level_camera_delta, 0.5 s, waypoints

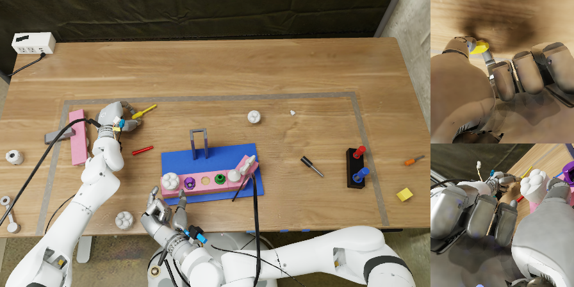R -130 927 285, 12 2 99, 99 0 -12, 58, tips -70 -130 229, -67 -200 230, -31 -146 129, -10 -149 126, 9 -156 117. L -266 1026 578, 38 87 32, -65 0 76, 12, tips -46 154 214, -47 177 217, -20 149 122, 1 151 118, 20 157 110. Camera 1036, 0 91 42, 100 0 0

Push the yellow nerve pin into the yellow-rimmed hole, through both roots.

R500500500500500500503t500500500r500500500 L499467500500500500488t500500500i500500500
